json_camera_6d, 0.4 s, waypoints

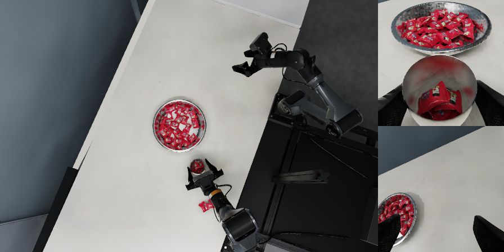R 198 -243 1245, -73 -8 68, 55 -67 50, 88. L 39 170 1408, -36 -71 60, 91 -40 8, 75. Camera 1463, 0 -17 -98
{"right": {"position": [0.198, -0.243, 1.245], "rotation": [-0.413, -0.738, -0.533, 0.548, -0.669, 0.502], "gripper": 0.088}, "left": {"position": [0.039, 0.170, 1.408], "rotation": [-0.184, -0.576, -0.797, 0.914, -0.398, 0.077], "gripper": 0.075}}

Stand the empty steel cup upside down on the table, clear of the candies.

{"right": {"position": [0.198, -0.243, 1.245], "rotation": [-0.413, -0.738, -0.533, 0.548, -0.669, 0.502], "gripper": 0.088}, "left": {"position": [0.036, 0.168, 1.407], "rotation": [-0.185, -0.573, -0.798, 0.912, -0.403, 0.078], "gripper": 0.061}}
